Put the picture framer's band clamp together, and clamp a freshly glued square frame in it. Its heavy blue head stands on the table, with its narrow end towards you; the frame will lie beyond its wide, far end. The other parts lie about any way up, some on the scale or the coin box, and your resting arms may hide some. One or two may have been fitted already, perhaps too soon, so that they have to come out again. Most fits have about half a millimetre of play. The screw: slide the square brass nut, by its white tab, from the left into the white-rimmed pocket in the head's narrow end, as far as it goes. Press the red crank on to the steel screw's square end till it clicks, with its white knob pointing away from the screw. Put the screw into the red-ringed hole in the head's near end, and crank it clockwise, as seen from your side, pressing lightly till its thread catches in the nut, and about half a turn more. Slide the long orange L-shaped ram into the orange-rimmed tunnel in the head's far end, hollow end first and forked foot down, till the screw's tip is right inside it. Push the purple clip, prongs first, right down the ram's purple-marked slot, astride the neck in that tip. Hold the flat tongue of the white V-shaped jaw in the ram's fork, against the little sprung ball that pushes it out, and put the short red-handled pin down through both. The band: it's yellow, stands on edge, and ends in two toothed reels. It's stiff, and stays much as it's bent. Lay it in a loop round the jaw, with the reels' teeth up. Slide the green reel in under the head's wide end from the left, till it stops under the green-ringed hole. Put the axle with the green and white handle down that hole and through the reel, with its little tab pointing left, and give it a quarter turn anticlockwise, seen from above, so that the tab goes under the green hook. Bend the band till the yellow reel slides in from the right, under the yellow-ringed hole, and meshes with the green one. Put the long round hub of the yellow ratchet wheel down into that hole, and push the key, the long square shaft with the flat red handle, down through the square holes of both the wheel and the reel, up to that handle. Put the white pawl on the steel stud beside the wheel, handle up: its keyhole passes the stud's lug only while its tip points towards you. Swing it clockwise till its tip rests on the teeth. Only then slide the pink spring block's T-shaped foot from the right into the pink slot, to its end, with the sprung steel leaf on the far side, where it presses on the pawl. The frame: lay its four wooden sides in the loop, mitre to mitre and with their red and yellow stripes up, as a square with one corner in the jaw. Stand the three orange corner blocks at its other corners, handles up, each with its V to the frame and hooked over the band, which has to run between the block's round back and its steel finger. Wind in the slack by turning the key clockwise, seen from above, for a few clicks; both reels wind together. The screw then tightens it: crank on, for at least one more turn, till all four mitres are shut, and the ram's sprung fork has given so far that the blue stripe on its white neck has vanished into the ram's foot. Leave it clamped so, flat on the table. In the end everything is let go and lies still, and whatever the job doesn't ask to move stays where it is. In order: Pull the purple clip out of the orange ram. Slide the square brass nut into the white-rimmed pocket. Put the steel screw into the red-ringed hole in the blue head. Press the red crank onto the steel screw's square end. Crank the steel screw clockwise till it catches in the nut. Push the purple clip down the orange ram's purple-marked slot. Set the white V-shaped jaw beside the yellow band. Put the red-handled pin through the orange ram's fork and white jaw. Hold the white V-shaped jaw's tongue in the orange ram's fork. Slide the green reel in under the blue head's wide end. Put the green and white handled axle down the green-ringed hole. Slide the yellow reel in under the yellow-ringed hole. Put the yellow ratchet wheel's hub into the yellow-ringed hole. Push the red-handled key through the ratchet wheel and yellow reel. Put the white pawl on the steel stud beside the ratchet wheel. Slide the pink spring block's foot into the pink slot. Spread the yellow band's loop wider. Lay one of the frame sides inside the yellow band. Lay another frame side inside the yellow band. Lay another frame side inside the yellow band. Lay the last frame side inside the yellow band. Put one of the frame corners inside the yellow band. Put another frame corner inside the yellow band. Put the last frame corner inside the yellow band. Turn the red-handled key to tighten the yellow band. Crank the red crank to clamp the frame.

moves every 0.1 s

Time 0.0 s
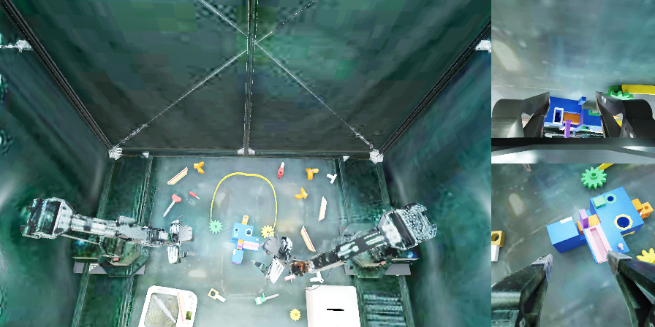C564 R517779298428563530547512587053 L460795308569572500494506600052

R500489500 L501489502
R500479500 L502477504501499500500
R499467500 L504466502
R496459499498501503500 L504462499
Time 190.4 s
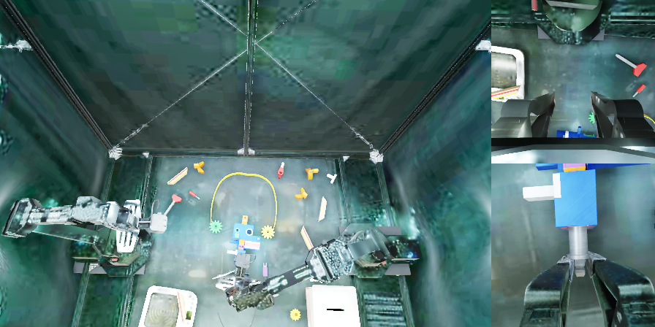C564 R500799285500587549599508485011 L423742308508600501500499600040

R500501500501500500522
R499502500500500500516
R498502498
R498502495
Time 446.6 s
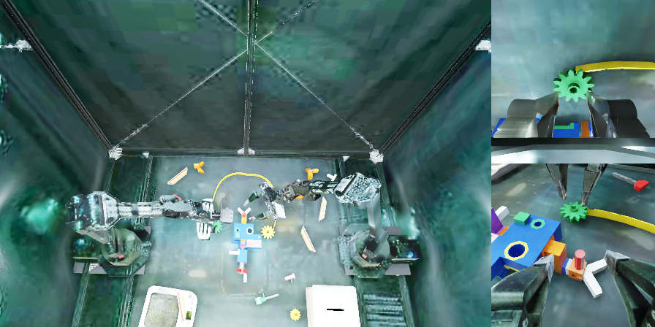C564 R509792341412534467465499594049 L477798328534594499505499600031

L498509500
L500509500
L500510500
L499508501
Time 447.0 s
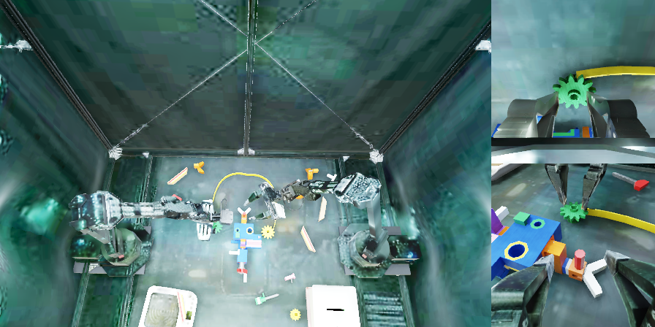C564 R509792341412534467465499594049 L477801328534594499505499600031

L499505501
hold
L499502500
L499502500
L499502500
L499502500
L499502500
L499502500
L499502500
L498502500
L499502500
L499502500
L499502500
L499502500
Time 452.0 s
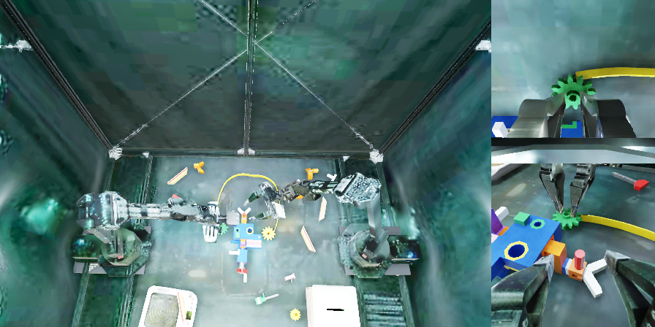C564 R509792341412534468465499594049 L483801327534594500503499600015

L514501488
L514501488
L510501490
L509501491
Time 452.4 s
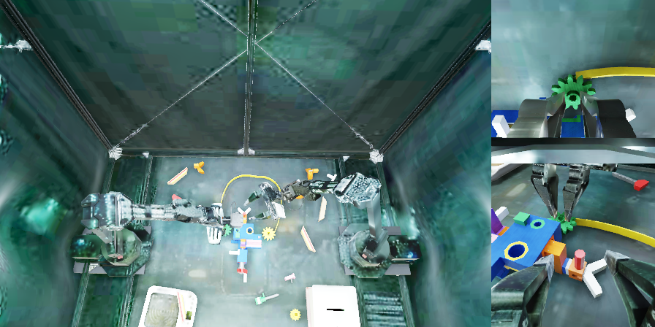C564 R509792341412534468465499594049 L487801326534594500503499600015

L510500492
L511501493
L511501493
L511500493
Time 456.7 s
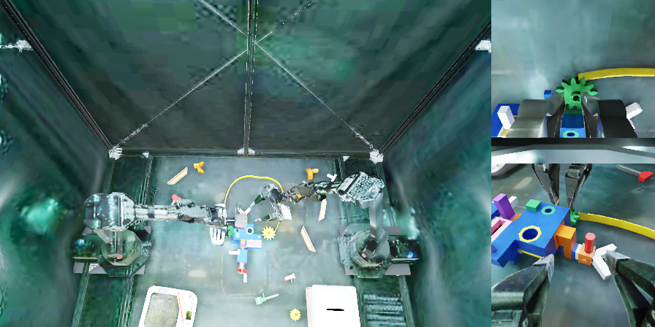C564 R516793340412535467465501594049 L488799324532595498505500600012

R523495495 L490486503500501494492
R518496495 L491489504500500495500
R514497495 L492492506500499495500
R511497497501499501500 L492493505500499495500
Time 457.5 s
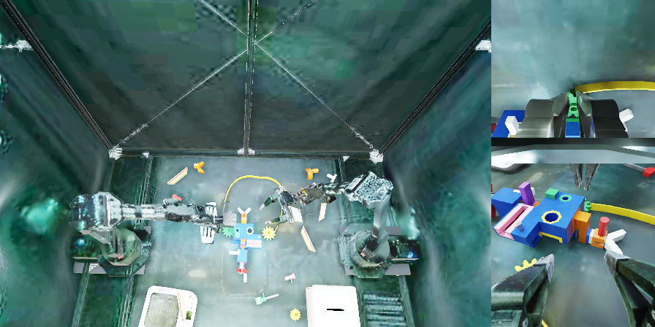C564 R525793337412535466464501593049 L481799325538592498505500600006

R508497498 L495494505500499496500
R505497499 L498494504500500497500
R503498500 L501494503
R501498499 L501494502
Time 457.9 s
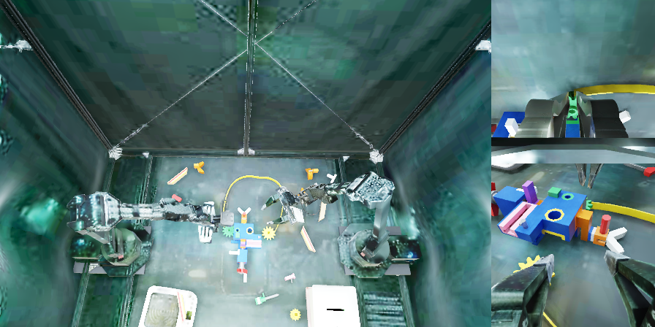C564 R526793337412535467464500593049 L480799326540592498505500600006

R501498500 L501494502
R501498500 L501494502
R501498500 L502494502
R501498500 L502494502
R501498500 L502494502
L502494502
L502494502
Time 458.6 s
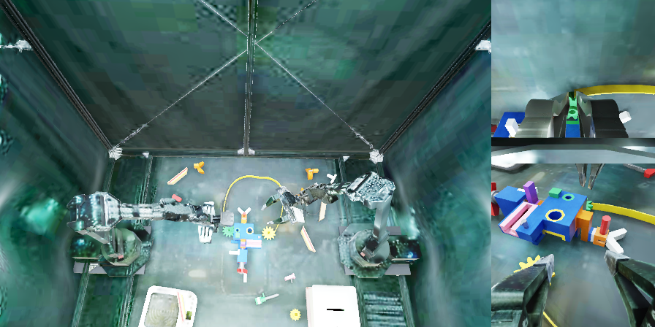C564 R526792337412535466464500593049 L480799326540592498505500600006

L502494502
L502494502
L501495502
L501495502
L501495502
L501496501
L502496501
L501496501
L501496501
L501496501
L501496501
L501496501
L501497501
L501498501
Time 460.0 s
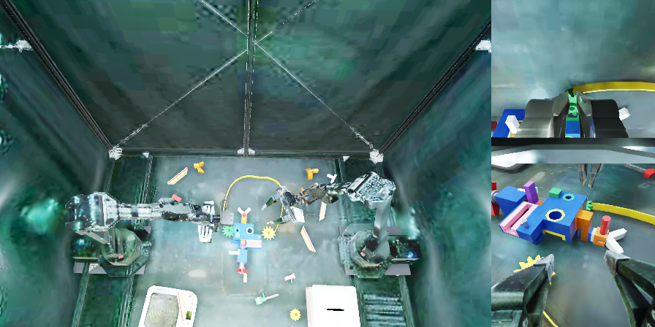C564 R526792337412535466464499593049 L480798326541591498505500600006

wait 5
L501505502
L501509502
L500513502
L498513501
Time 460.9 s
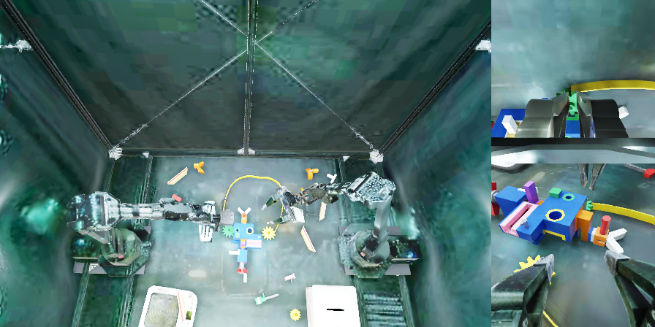C564 R526792337412535466464499593049 L481798326542591498506499600006

L497513500
L497513500
L497514499
L497515500
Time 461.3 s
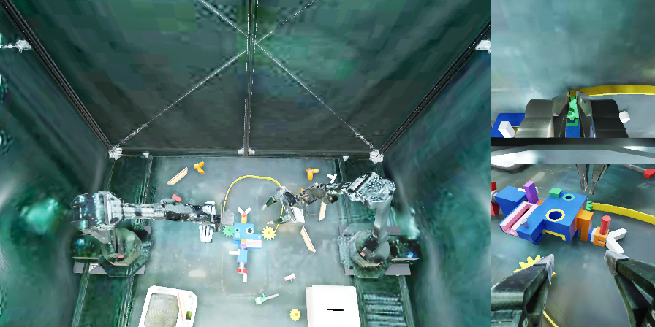C564 R526792337412535466464499593049 L481801327543591498505499600006

L496514500
L496511500
L496509499
L497507499
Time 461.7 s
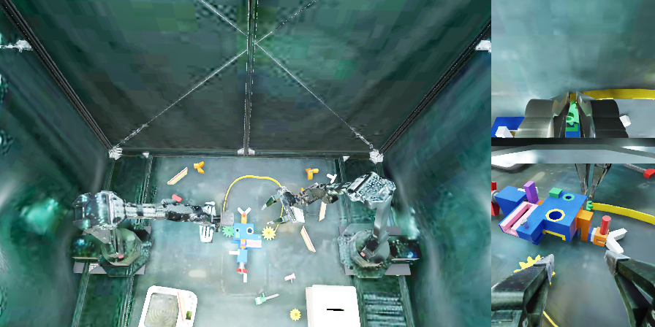C564 R526792337412535466464499593049 L481803327543590498505499600006

L496507499
L496506499
L496506499
L497506499
L497506499
L497506499
L497506499
L497506499
L498504499
L498503499
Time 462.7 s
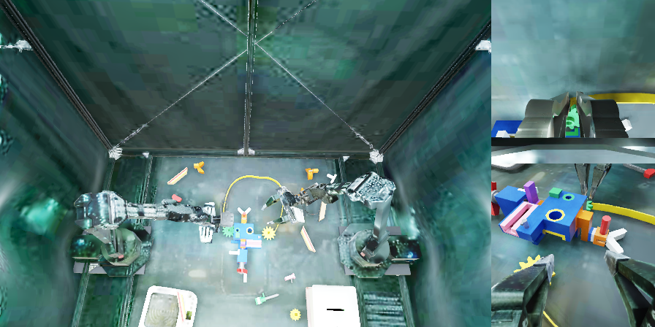C564 R526792337412535466464499593049 L481804327542591498505500600006

L499501499
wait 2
L504501498
L508501497
L513500496
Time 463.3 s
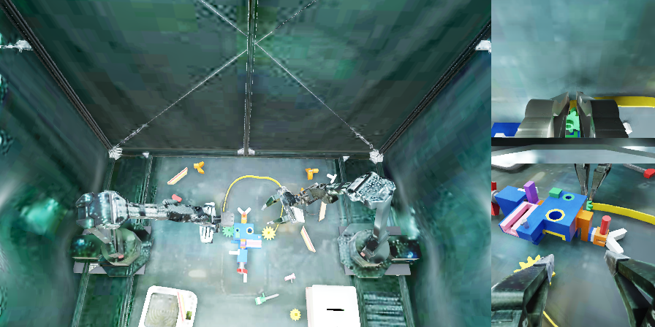C564 R526792337412535466464499593049 L481805327541591498504500600006

L517497494
L517497493
L517497493
L516497494
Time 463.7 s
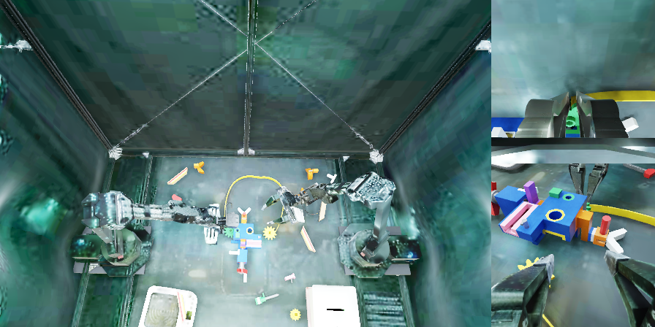C564 R526792337412535466464499593049 L485805325540591498504500600006

L515496494
L514496494
L514496495
L513497495
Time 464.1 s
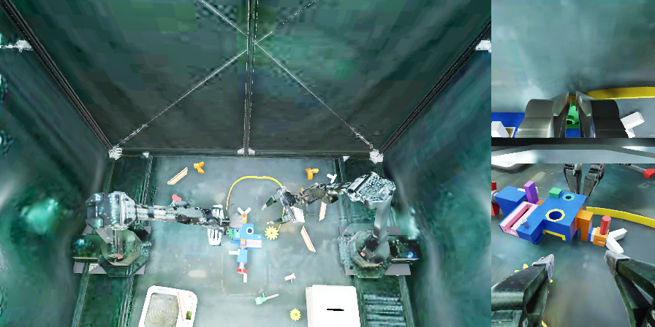C564 R526792337412535466464499593049 L489805325540592498504500600006

L512497495
L510496495
L508496496
L506496497
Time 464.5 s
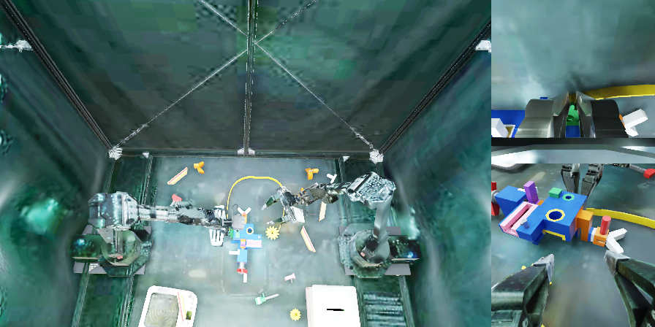C564 R526792337412535466464499593049 L490805324540592498504500600006

L506496497
L506496497
L506496497
L505496497
L505496497
L505496497
L505496497
L505496497
L506496497
L504497497
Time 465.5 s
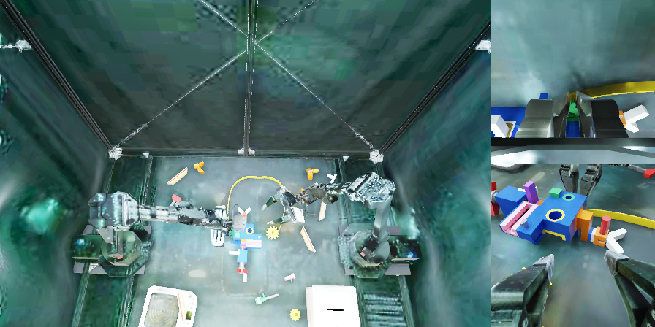C564 R526792337412535466464499593049 L491805324541591498505500600006

L502499499
L500500499
hold
L502500499
L503500499
L503499499
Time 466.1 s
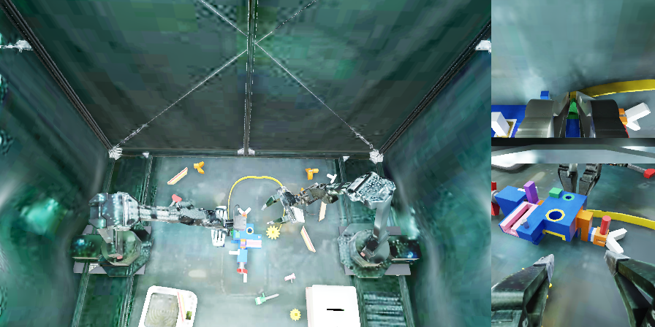C564 R526792337412535466464499593049 L492804323541591498505500600006

hold
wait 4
L501500500
L503500500
L502501499
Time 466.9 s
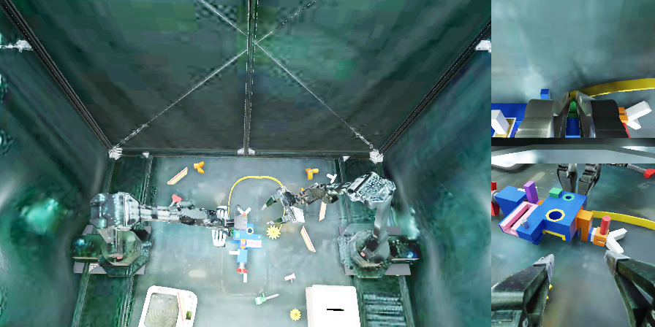C564 R526792337412535466464499593049 L493804323541591498505500600006

hold
hold
hold
L503500500
L504500500
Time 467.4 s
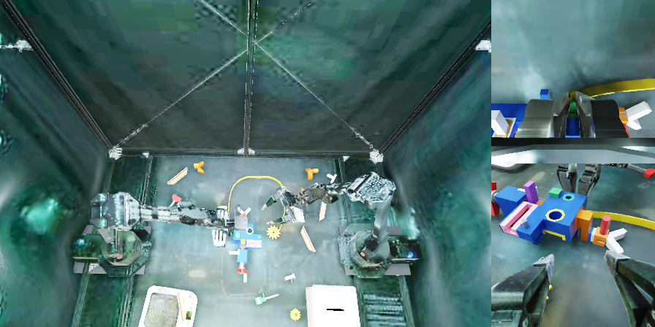C564 R526792337412535466464499593049 L493805323541591498505500600006

L504499500
L503499500
L502499499
L502499499
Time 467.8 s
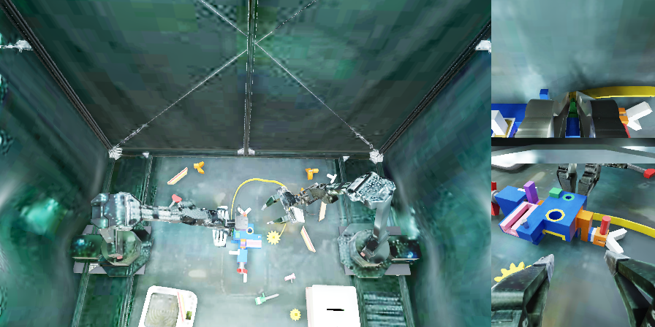C564 R526792337412535466464499593049 L493805323540591498505500600006

L502499499
L502499499
L502499499
L502499499
L502499499
L502499500
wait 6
R503493486500495500500 L497490500
R508487473500490500500 L493480500
R507487473499491500500 L493479500
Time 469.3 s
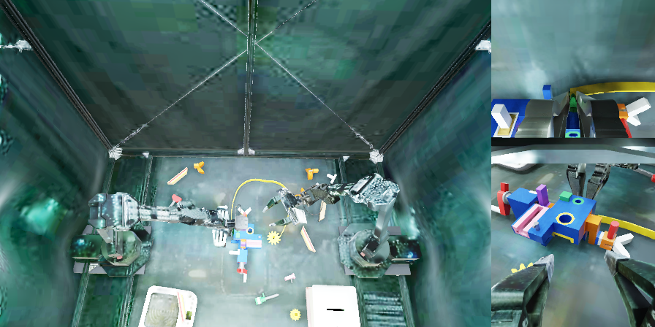C564 R528790333414535462459498591049 L493802323541591498505500600006

R509491468499489500500 L493478500
R512493462499488500500 L493479499500498501500
R515492457500486500500 L493476498
R511495469500490500500 L494484500
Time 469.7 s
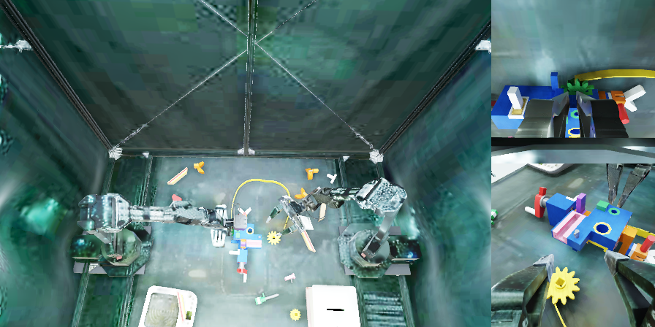C564 R531787323419535452449498586049 L493795321541591498504500600006

R512499469499489499500 L498485496502498502514
R516501466499488499500 L502482493502497503514
R520501459499485499500 L505478489503497503508
R515501469499489500500 L502484494503498502500
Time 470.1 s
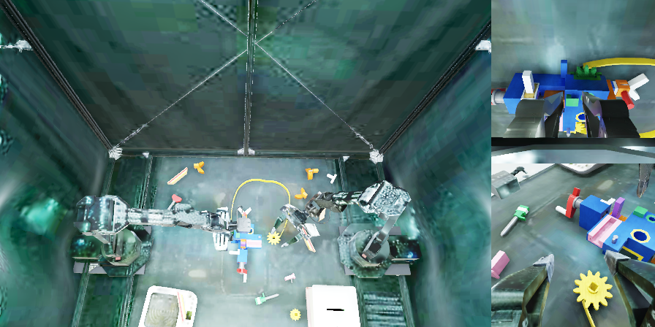C564 R536786311427535441437499577049 L495789317540592501501498600020

R516505470499489500500 L502487495503497501508
R520507468499487500500 L505487493504496501508
R524510462499485499500 L507485489504495501505
R526514461498485499500 L510486483506494500508
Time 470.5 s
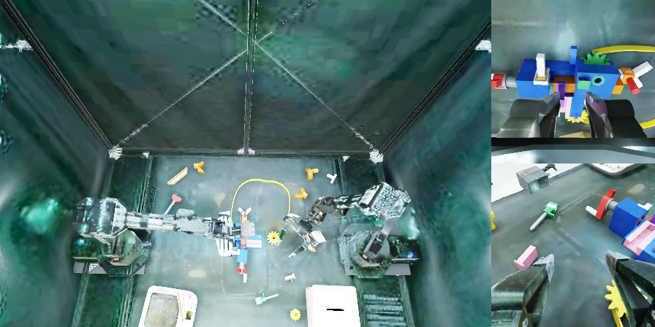C564 R542788301436535432426497568049 L498784312540591507496495600029

R527517463498486499500 L512490481506493499507
R519513475498491498500 L515494477507493498510
R511508486498495498500 L516496476507492496507
R505505493498498498500 L516499474507492495509
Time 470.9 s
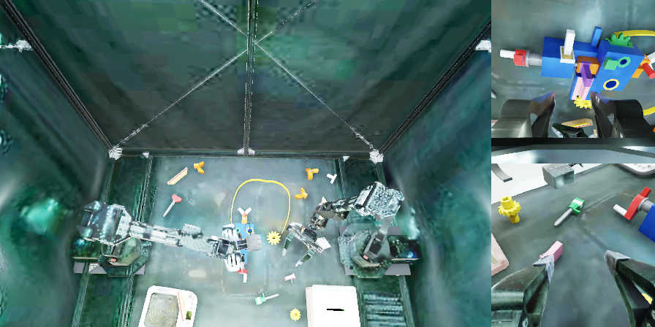C564 R547791295442535426421498561049 L505781302544588516485490598040

R504503495 L517500473507493493506
R504503495 L516503472506494492509
R504503495 L515505472505495492507
R503503495 L510505484504497495500
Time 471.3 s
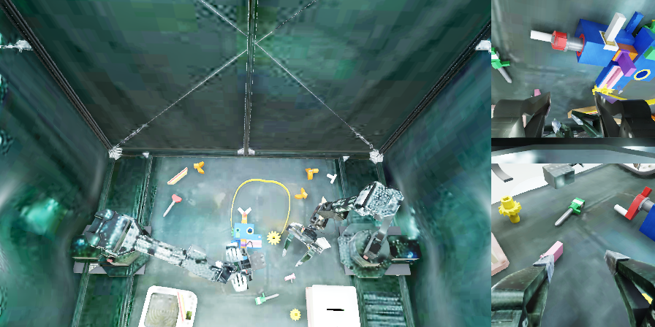C564 R547791294442534426421498561049 L511781289552583522478488597050

R503503495 L509506483504497494500
R503503495 L510507480503496492500
R503503495 L508506483502497493500
R503503495 L506508478502499493500
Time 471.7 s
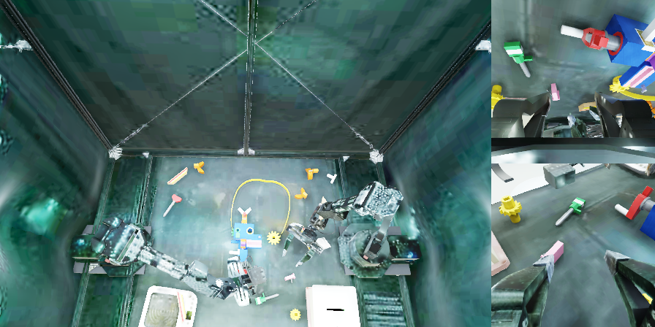C564 R547792294443534426420498561049 L514784279558577524474490596051

R503502496 L507511477501498492500
R502501498 L506510482501499493500
R501501499 L504511482501500494500
L504510486501500494500
